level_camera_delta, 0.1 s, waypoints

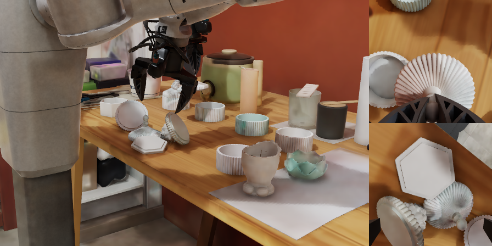R -53 262 1101, -18 95 25, -91 -26 32, 89. L 27 230 1325, 16 97 -17, -63 -3 -78, 14. Camera 377, 0 27 96, 100 -1 0

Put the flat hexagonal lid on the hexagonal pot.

R476540480491482481501 L526523521519494518486
